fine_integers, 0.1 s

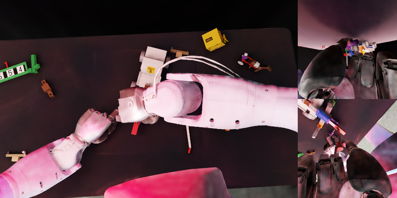R 346 51 196, 4 -1 -100, -38 -92 -1, 15, tips -48 -77 196, -45 -100 196, -28 -75 101, -8 -76 93, 11 -84 84. L 376 122 31, 33 -47 -82, 81 -31 50, 13, tips -44 84 192, -44 106 191, -28 79 97, -7 80 91, 12 87 82. Camera 240 24 946, 20 -2 -98, -11 -99 0
34624,5059,19648,-30789,6114,-577,1527,-4843,-7664,19646,-4529,-9988,19650,-2824,-7465,10094,-831,-7572,9257,1128,-8387,8371,37626,12238,3064,21463,13424,452,1286,-4422,8448,19187,-4366,10550,19104,-2766,7878,9657,-690,8021,9071,1243,8669,8216

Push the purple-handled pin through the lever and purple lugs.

34616,5077,19672,-30779,6101,-572,0,-4848,-7651,19652,-4525,-9978,19646,-2824,-7465,10094,-831,-7572,9257,1128,-8387,8371,37548,11851,2846,21386,13372,481,0,-4422,8446,19188,-4365,10548,19103,-2776,7893,9638,-685,8015,9079,1243,8669,8216
